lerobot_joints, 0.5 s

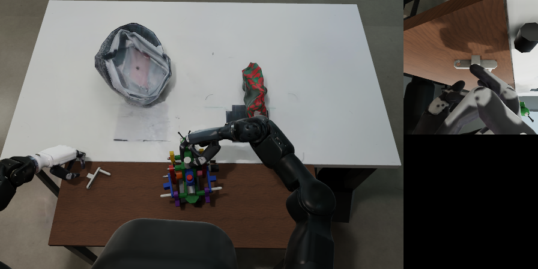R joints -72 -24 56 39 24 -15 54, 453 16 175, -79 56 -23, 57 82 3, 20, tips -74 91 151, -80 134 160, -83 101 130, -110 121 131, -96 103 84. L joints -49 64 -63 29 -6 -22 -21, 464 352 49, -29 -71 -64, 93 -36 -2, 18, tips 65 100 153, 69 142 159, 74 111 130, 101 133 132, 88 112 84. Camera 28 -40 1102, 49 2 -87, 5 -100 1
{"right_j1.pos": -72.0, "right_j2.pos": -24.4, "right_j3.pos": 55.8, "right_j4.pos": 39.4, "right_j5.pos": 23.8, "right_j6.pos": -14.7, "right_j7.pos": 53.8, "right_grip.pos": 24, "right_thumb_x.pos": -73.9, "right_thumb_y.pos": 91.2, "right_thumb_z.pos": 151.1, "right_index_x.pos": -80.2, "right_index_y.pos": 133.9, "right_index_z.pos": 160.3, "right_middle_x.pos": -82.7, "right_middle_y.pos": 101.5, "right_middle_z.pos": 129.6, "right_ring_x.pos": -110.3, "right_ring_y.pos": 120.9, "right_ring_z.pos": 130.8, "right_little_x.pos": -96.5, "right_little_y.pos": 103.3, "right_little_z.pos": 84.4, "left_j1.pos": -49.1, "left_j2.pos": 63.9, "left_j3.pos": -63.3, "left_j4.pos": 28.8, "left_j5.pos": -6.4, "left_j6.pos": -22.0, "left_j7.pos": -21.3, "left_grip.pos": 21, "left_thumb_x.pos": 64.8, "left_thumb_y.pos": 100.5, "left_thumb_z.pos": 153.4, "left_index_x.pos": 68.8, "left_index_y.pos": 142.2, "left_index_z.pos": 158.6, "left_middle_x.pos": 73.8, "left_middle_y.pos": 110.9, "left_middle_z.pos": 130.1, "left_ring_x.pos": 101.2, "left_ring_y.pos": 132.7, "left_ring_z.pos": 132.2, "left_little_x.pos": 88.4, "left_little_y.pos": 111.7, "left_little_z.pos": 83.6}

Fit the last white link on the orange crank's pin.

{"right_j1.pos": -72.0, "right_j2.pos": -24.4, "right_j3.pos": 55.8, "right_j4.pos": 39.4, "right_j5.pos": 23.8, "right_j6.pos": -14.7, "right_j7.pos": 53.8, "right_grip.pos": 0, "right_thumb_x.pos": -74.0, "right_thumb_y.pos": 90.4, "right_thumb_z.pos": 151.2, "right_index_x.pos": -80.2, "right_index_y.pos": 133.6, "right_index_z.pos": 160.2, "right_middle_x.pos": -82.8, "right_middle_y.pos": 101.5, "right_middle_z.pos": 129.6, "right_ring_x.pos": -110.3, "right_ring_y.pos": 120.8, "right_ring_z.pos": 130.8, "right_little_x.pos": -96.5, "right_little_y.pos": 103.3, "right_little_z.pos": 84.4, "left_j1.pos": -52.4, "left_j2.pos": 61.8, "left_j3.pos": -65.9, "left_j4.pos": 29.0, "left_j5.pos": -2.3, "left_j6.pos": -17.3, "left_j7.pos": -24.4, "left_grip.pos": 28, "left_thumb_x.pos": 64.7, "left_thumb_y.pos": 101.3, "left_thumb_z.pos": 153.1, "left_index_x.pos": 68.7, "left_index_y.pos": 141.5, "left_index_z.pos": 158.4, "left_middle_x.pos": 73.7, "left_middle_y.pos": 110.9, "left_middle_z.pos": 130.0, "left_ring_x.pos": 101.2, "left_ring_y.pos": 132.7, "left_ring_z.pos": 132.2, "left_little_x.pos": 88.4, "left_little_y.pos": 111.7, "left_little_z.pos": 83.6}
